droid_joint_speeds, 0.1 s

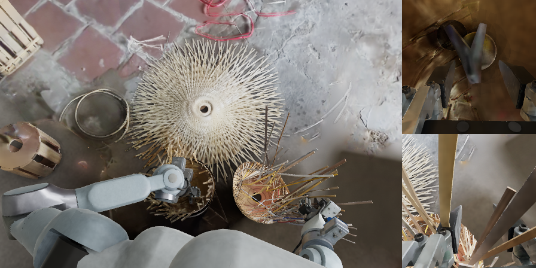R joints -101 85 31 127 29 -39 17, 348 -227 231, 71 0 -71, -21 -96 -21, 37. L joints 67 -43 17 -107 -107 24 -54, 220 152 68, 5 -20 -98, 25 -95 21, 48. Camera 96 63 1187, 31 13 -94, 37 -93 0

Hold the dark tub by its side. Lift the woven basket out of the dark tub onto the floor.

[0.14, 0.46, -0.34, 0.01, -0.06, -0.16, 0.57, 0.65, -0.08, 0.32, 0.08, -0.36, -0.30, -0.14, -0.15, 0.51]
